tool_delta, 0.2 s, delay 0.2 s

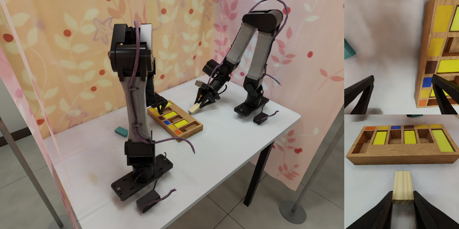R 129 573 867, -66 56 -50, -59 2 80, 29. L -90 545 729, 5 100 3, 80 -6 60, 90. Camera 608, 0 59 81, 100 0 0

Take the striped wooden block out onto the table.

R500500500500500500491 L500500500
